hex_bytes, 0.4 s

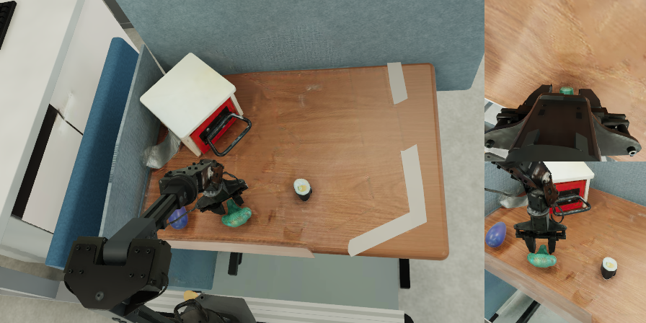R -216 738 275, -1 100 -1, 90 1 43, 28. Camera 765, -23 87 43, 97 25 0

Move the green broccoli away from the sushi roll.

8048078547EC8138022E8
